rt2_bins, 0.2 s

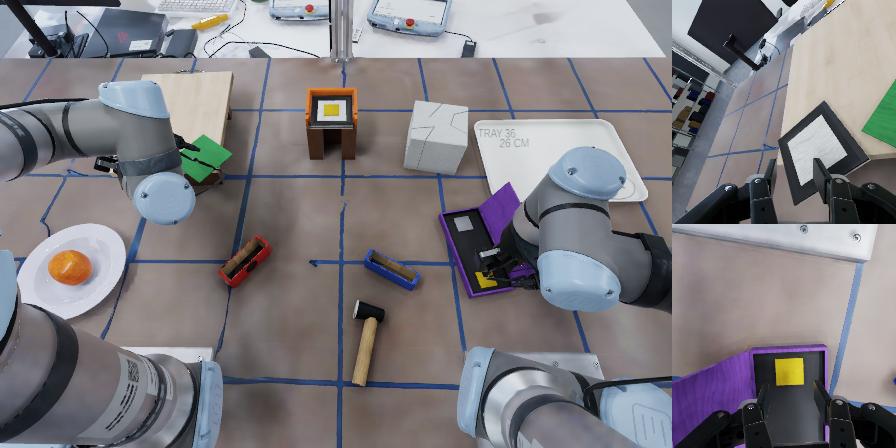R 276 -310 69, 0 0 -100, -19 98 0, 44. L 453 431 164, 60 61 -51, 16 -72 -68, 36. Camera 4 -2 725, 49 2 -87, 2 -100 -1

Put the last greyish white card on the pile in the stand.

0 128 128 128 128 128 128 118 127 127 128 131 129 126 143
